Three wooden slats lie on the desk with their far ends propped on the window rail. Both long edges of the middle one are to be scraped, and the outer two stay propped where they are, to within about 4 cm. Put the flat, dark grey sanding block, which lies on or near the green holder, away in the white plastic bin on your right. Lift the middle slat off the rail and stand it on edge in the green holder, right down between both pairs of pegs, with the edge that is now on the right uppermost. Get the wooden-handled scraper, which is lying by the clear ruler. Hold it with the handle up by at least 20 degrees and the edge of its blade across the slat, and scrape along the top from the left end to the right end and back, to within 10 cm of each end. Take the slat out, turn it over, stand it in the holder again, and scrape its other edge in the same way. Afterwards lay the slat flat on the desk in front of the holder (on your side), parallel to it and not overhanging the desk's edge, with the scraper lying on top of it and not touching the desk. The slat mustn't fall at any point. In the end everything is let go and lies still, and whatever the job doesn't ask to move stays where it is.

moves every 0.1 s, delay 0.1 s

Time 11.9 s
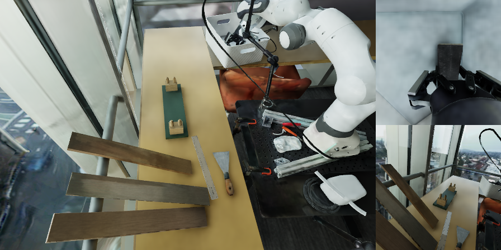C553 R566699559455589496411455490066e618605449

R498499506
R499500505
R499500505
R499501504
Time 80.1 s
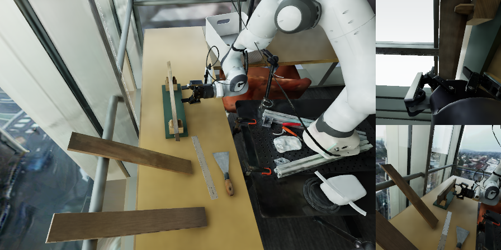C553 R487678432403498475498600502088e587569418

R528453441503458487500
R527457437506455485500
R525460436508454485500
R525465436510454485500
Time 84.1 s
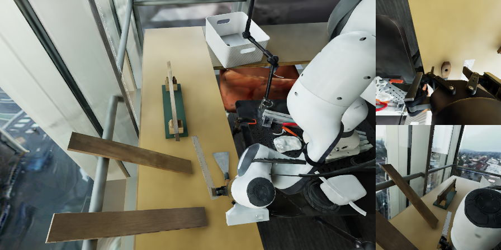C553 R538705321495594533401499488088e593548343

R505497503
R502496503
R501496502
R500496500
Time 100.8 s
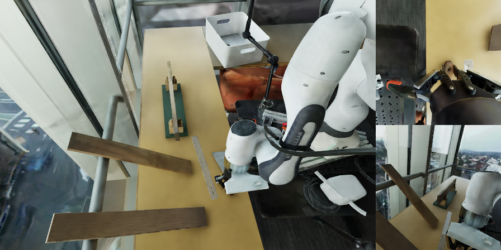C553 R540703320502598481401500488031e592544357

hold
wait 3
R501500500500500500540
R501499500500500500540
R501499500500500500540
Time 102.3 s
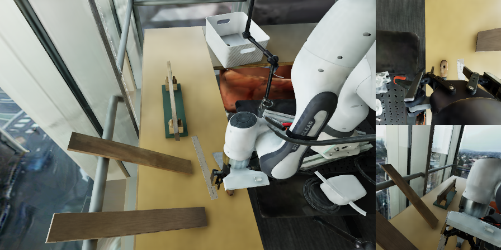C553 R537691320502598480401500488088e600537359

R484436567483499492500
R478447578477499495500
R472455579473499498500
R467463576469500505500
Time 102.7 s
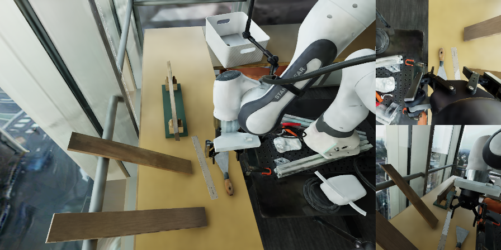C553 R532673340508594466401505489088e611530369

R465469572468501511500
R461475571468503521500
R458482571470505527500
R456490573475508535500
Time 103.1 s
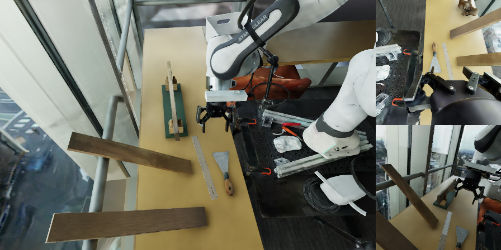C553 R523663365496581441401491494088e611530379

R454495575479510541500
R454501574488513545500
R455505574494515547500
R457510572503517546500
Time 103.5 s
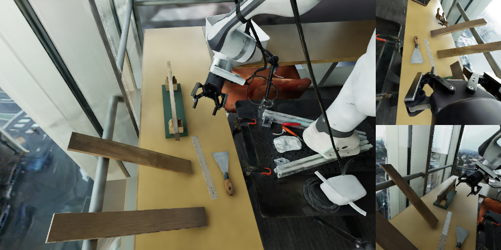C553 R512661388460560431412454511088e607534390

R459512570509519545500
R460516568516521543500
R462519567520523541500
R466522564524523536500
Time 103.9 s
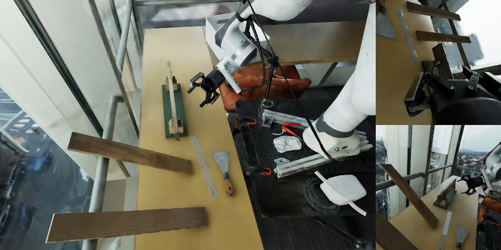C553 R501664409425540447443420520088e602540400

R469524561526524531500
R472524553524522526500
R474523547522519522500
R473528534517514515500
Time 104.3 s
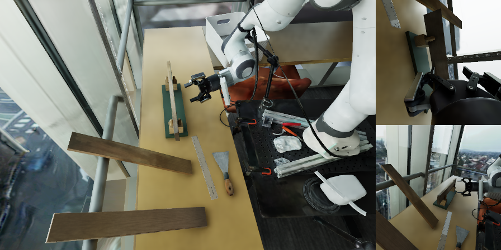C553 R494670424406523474474404509088e596549407

R472532525512510510500
R474530516508507506500
R476525510505504504500
R482517506504503503500
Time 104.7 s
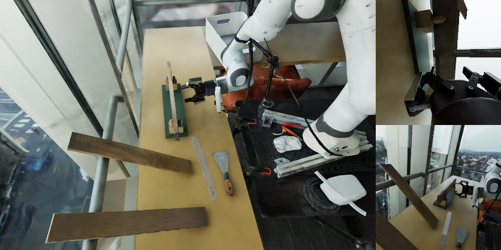C553 R488678430403517484483401501088e590557411

R487509505503503503500
R491504505503503502500
R494502505502503502500
R495502504502503502500
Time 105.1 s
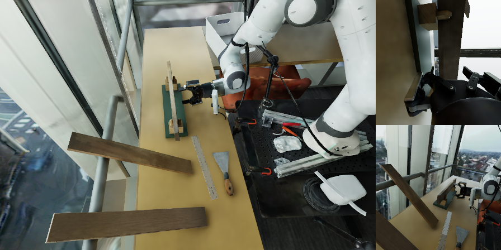C553 R485681430403516484484401500088e588561412

R496502504502503502500
R496502503
R498502502
R499502502
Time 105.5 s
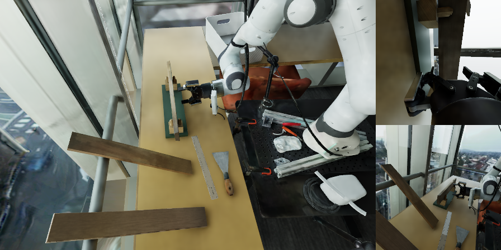C553 R484681431402515487485401499088e587562412

hold
hold
R501499501
R501498501
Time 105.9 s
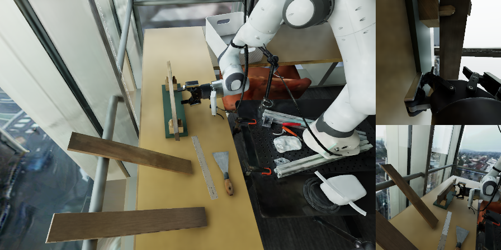C553 R484682431402514487486401499088e587563412

R501498501
hold
hold
hold
hold
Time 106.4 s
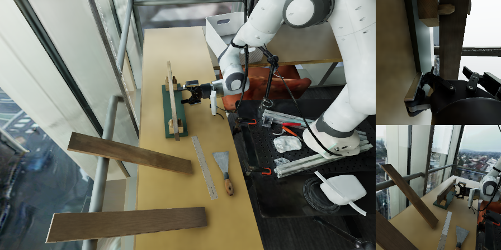C553 R484681432402514487486401499088e587563413

hold
R494499499
R488498499500499499500
R480498498
R474500497
R475504497
R477507497499499497500
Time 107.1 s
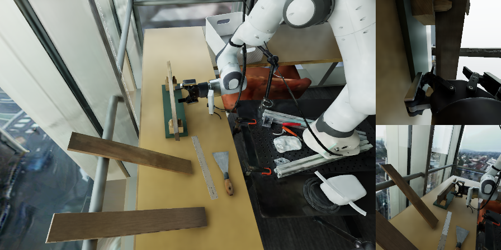C553 R480679431402513487488401498088e587563412

R484509498499500497500
R490510499498500497500
R493510500498500497500
R493510500498500497500
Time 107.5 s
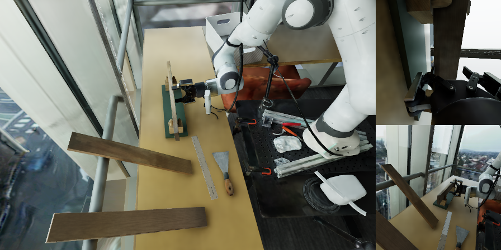C553 R477678431402512486488401497088e586563412

R493510500498500497500
R493510500498500497500
R493510500499500497500
R493510499499500497500
R493510499499500497500
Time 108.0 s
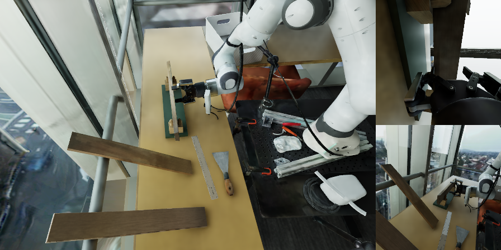C553 R477678431402512486488401497088e586564412

R493510499499500497500
R493510499499500497500
R493510499499500497500
R493510499499500497500
R499510500499500497500
R505510501499500497500
R513512502499501496500
R521515503499501496500
R522515503498501496500
R519513502498501496500
R513507501499500497500
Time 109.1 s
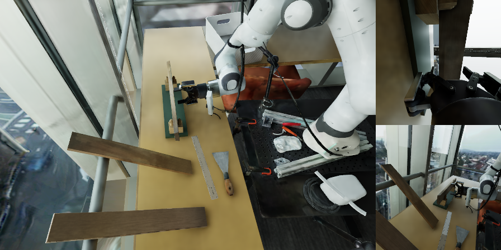C553 R480682432402515487485401498088e586564412

R509503500
R506501500
R506500499
R506500499
R505500499
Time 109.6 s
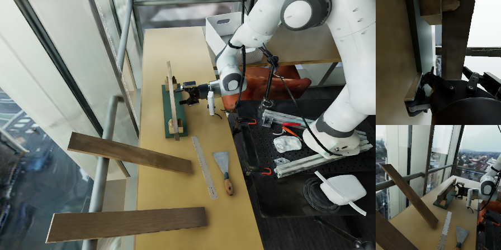C553 R482684432402517488483401498088e586564412

R504499498
R502498497
R501497496
R500496497
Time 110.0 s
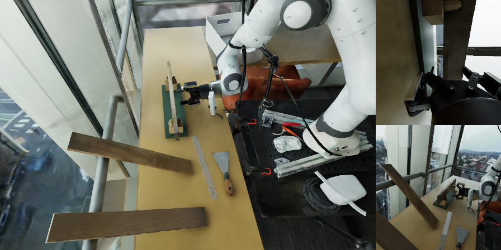C553 R483685432402518488482402499088e586564412

R500496498
R501496499
R501498500
hold
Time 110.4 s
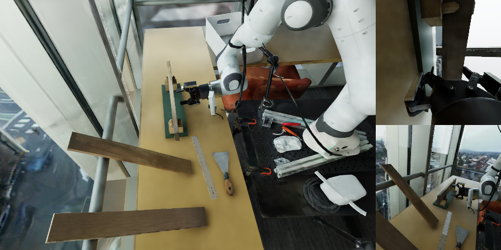C553 R483684432402518487482402499088e586563411

hold
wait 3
R502498501500500502500
R504495502
R505494502500500503500
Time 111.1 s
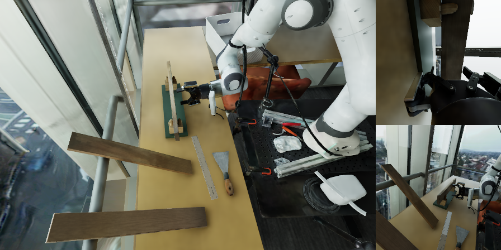C553 R483683431402517487483401499088e586563411

R506493502500500503500
R504494502
R503496502
R502497502
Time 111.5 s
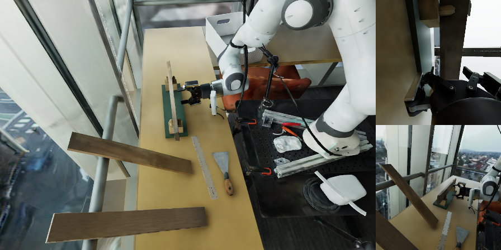C553 R484682431402515486485401500088e586563412

R502497503
R502498503
R502498502
R501499501
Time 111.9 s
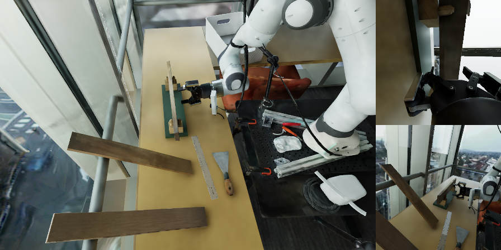C553 R484682432402514486486401500088e586563412

hold
hold
R499500498
hold
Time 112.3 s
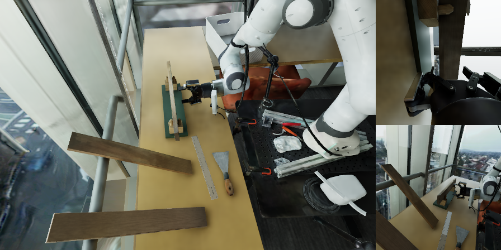C553 R485681432402514486486401500088e587563412

hold
hold
hold
hold
